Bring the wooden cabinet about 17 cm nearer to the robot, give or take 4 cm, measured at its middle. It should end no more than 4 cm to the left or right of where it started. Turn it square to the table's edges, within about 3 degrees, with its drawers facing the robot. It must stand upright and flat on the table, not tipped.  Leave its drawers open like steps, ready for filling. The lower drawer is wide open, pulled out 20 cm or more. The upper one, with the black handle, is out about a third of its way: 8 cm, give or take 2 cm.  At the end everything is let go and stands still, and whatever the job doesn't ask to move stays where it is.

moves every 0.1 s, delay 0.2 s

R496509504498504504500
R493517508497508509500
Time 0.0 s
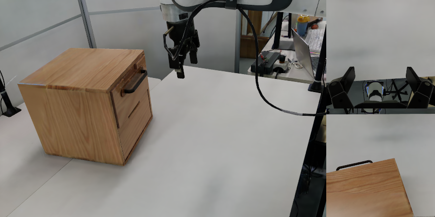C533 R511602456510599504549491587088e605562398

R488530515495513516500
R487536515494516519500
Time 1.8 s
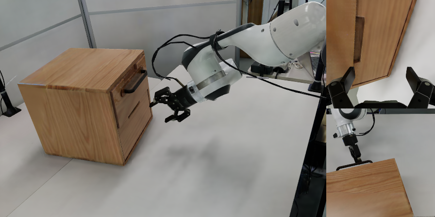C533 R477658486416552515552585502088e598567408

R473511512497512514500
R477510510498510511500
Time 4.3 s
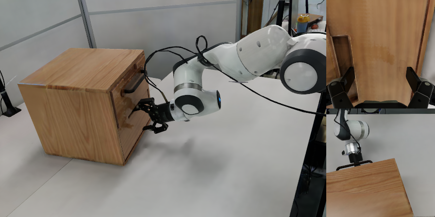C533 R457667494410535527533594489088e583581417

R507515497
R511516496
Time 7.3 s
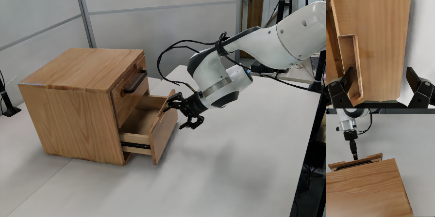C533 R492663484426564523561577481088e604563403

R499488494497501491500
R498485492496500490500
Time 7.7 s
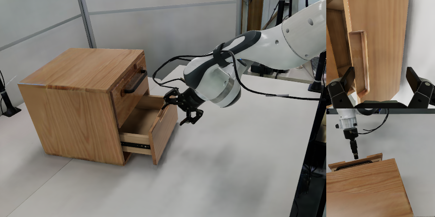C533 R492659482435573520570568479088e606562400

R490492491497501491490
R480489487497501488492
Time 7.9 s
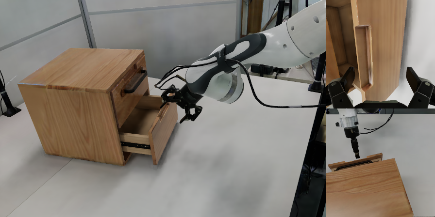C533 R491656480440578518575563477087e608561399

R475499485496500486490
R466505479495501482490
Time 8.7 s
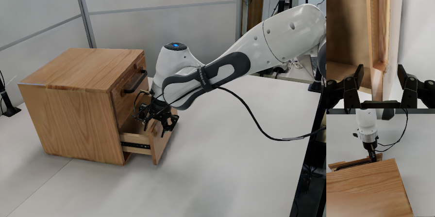C533 R477664463475597507592526471055e594568402

R518504490499500495500
R522501488499500493500
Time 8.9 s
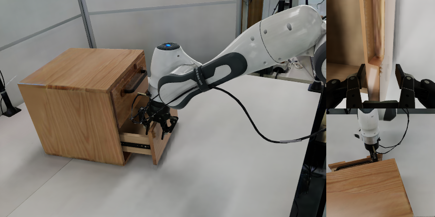C533 R479666461480598505593521471055e593568402

R525499485498500491500
R524500484498501492500
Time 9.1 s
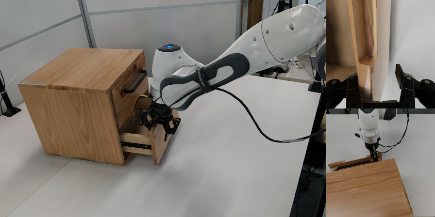C533 R482666460482598505594519471055e594567401

R524501485498501493500
R525501486498500492500
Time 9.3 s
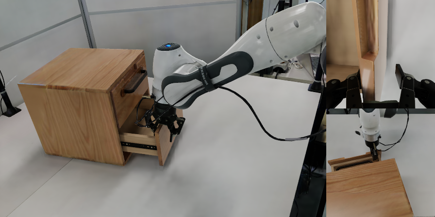C533 R488666457489599503595511471055e596566400

R519501486498500494500
R512501488499500497500
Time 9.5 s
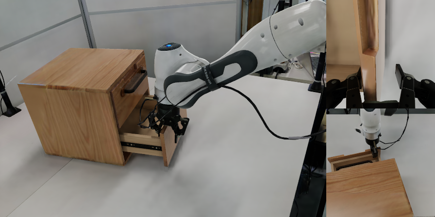C533 R493666454494600502595506471055e598565399

R505501490
R503501488500502499500
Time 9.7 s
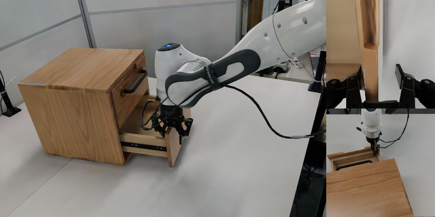C533 R494666453496600501595504470055e599564399

R498501484500503499500
R496501481500503499500
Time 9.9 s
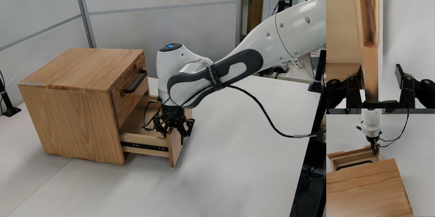C533 R495666452496600501595504470055e600564398

R496501477499504500500
R496500476499504500500
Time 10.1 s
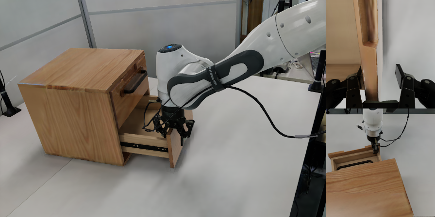C533 R495666450497600502594504467055e600564398

R495500474500505500500
R492500472500505500500
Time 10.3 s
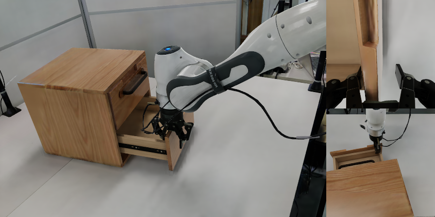C533 R494666447497600501593504464055e600563397

R491500470500506500500
R491501470499507500500
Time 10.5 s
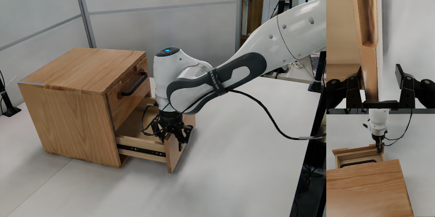C533 R493666442497600502592504460055e600563396

R492501473499506499500
R491500475500504499500
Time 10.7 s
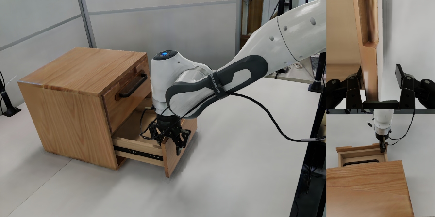C533 R491666439497600502590504456055e600563395

R493500481500503500500
R493500484500503500500
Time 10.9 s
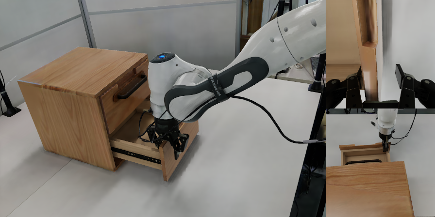C533 R490666434497600502588503452055e599563394

R497500490
R500500493
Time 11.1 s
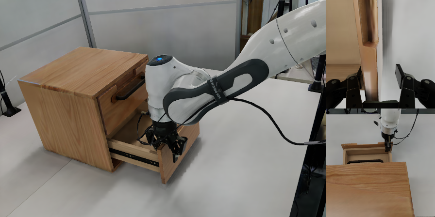C533 R489666432497600502587504451055e599563394

R505497502
R511494511
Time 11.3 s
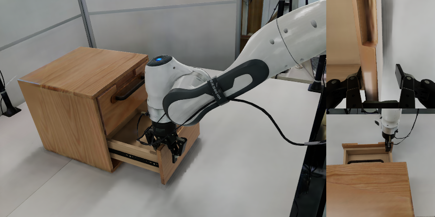C533 R489666432497600502586504450055e599563394

R510494510
R506497505
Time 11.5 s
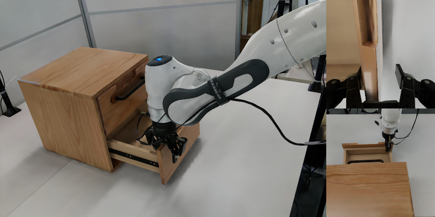C533 R489666432497600502587504450055e600563394

R500501497
R500502498
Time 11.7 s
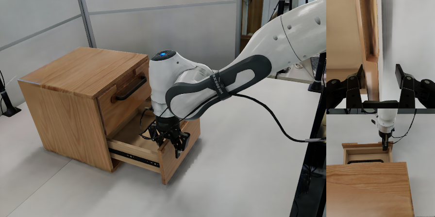C533 R491664435497600502587504450055e601563394

hold
hold
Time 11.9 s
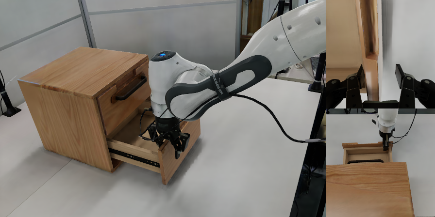C533 R491664435497600502587503450055e601563394

R507498510500498500500
R514495520
R522495531
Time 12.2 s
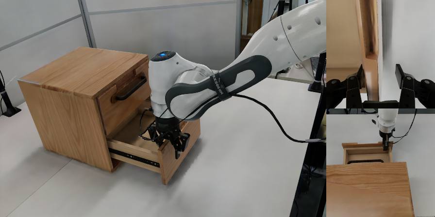C533 R491664435497600502587503451055e601562394

R523497532
R523500532
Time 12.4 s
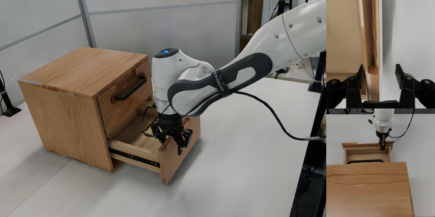C533 R495663440497600502587503452055e602562395

R523500533
R519499526500499500460
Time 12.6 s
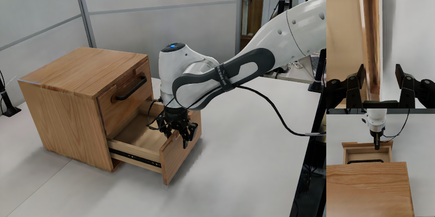C533 R499663447497600502587503452055e604561395

R514499518500499500460
R507500508500499500460
